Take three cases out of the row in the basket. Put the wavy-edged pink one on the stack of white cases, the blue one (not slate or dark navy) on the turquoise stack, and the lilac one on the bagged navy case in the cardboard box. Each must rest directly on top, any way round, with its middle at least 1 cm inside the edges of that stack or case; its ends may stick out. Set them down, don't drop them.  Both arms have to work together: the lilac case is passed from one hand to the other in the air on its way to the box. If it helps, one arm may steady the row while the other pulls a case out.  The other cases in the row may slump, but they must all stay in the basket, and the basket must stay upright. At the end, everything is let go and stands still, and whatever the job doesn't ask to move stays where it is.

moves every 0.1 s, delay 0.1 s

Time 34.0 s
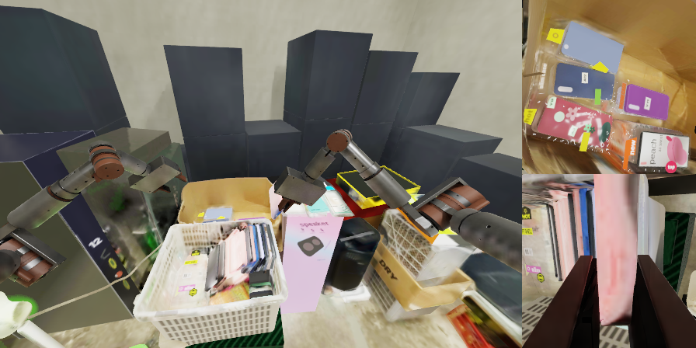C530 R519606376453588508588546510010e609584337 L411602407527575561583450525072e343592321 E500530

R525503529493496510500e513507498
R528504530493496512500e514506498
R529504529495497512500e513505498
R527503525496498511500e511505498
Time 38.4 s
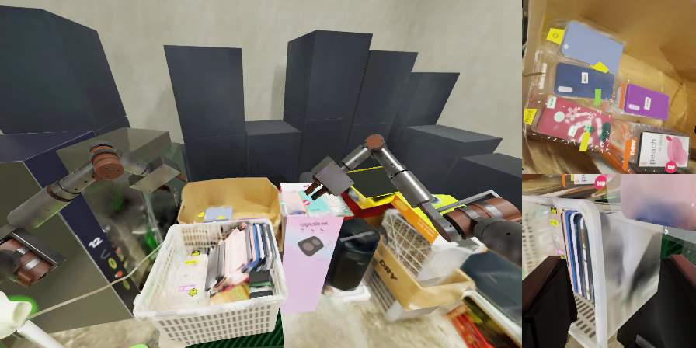C530 R546604392432573493572569509032e623587335 L411602407527575561583450525072e343592321 E500530

R501490495
R501495498
hold
hold
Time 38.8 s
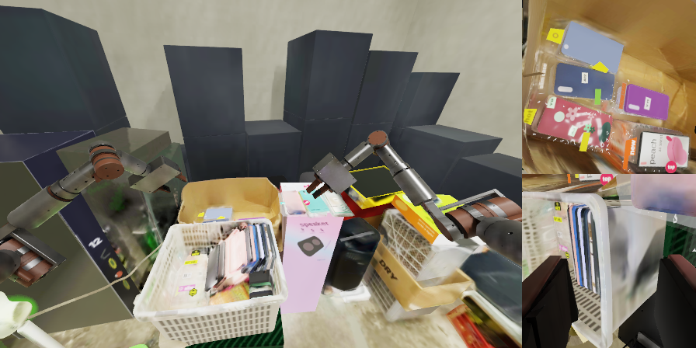C530 R546602391432573493572569509031e623586335 L411602407527575561583450525072e343592321 E500530

hold
R492505495499500496500e494499501
R473517483499500487500e480500503
R454528471501500479500e465501505
R445529464505501476500e456500504
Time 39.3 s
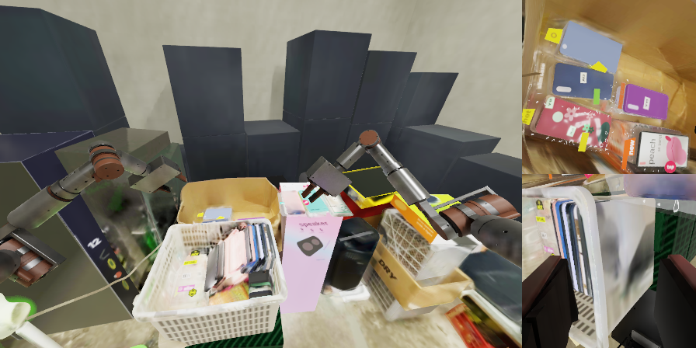C530 R537609384446584494584554506031e616586336 L411602407527575561583450525072e343592321 E500530

R447524464509503478500e455499502
R455514469511503483500e461498500
R473507481509501490500e475498500
R489501492504499497500e491499500
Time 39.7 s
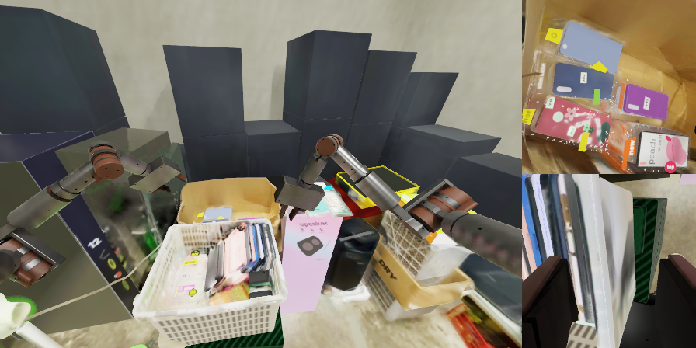C530 R518616372470595508595530509031e601585336 L410602406527575561583450525072e343592321 E500530

R498500499
hold
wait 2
R495506496502501498500e496503499
R480518486508503494500e484508496
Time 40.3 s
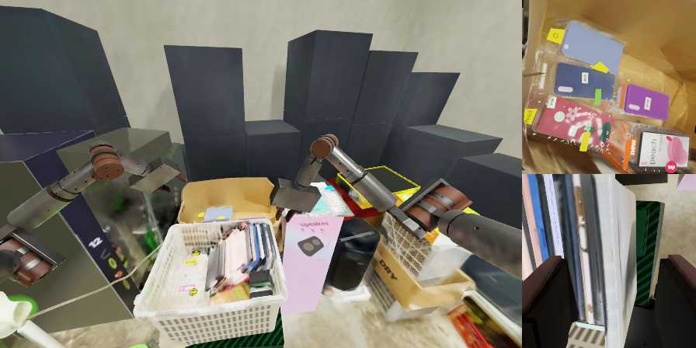C530 R518616372472595511596528508031e597586336 L411602407527575561583450525072e343592321 E500530

R462527475515503492500e470512493
R450527464521502495500e463515489
R446519457522500500500e462515487
R452509458519497503500e467512488
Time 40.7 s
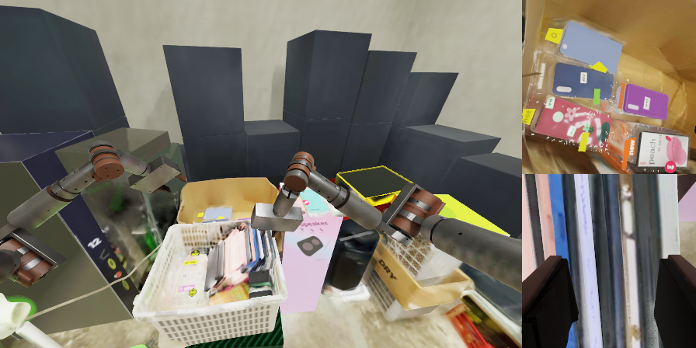C530 R498626358479590538598519509031e586590333 L411602407527575561583450525072e343592321 E500530

R469503470512497504500e479507491
R487501487504499502500e492503496
R498500498
hold
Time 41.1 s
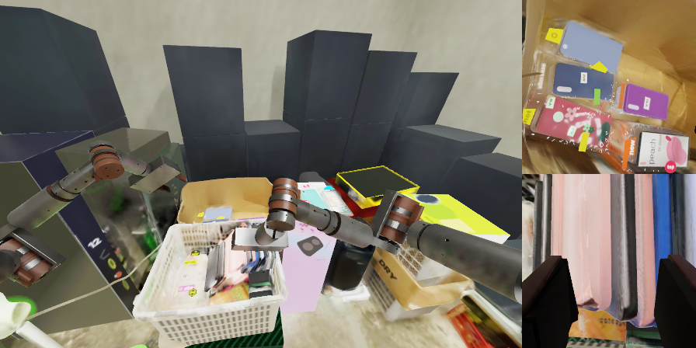C530 R490627350475585547597521514031e579593330 L411602407527575561583450525072e343592321 E500530

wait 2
R500502500
R500503500
R500503500
R500502500500499500500
R500503500
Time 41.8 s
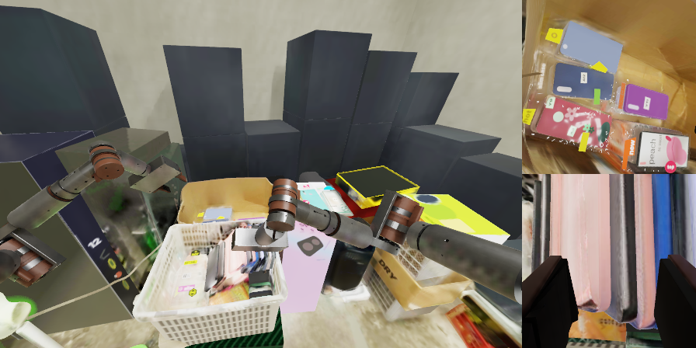C530 R490628350475585547597521514031e579593330 L411602407527575561583450525072e343592321 E500530

R500503500
R500503500
R500503500
hold
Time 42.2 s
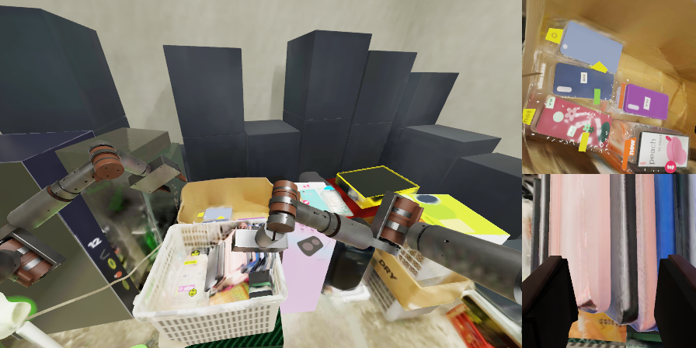C530 R490629350474585547597521515031e580594330 L411602407527575561583450525072e343592321 E500530

R501502500
R501503500
R500503500
R500503500
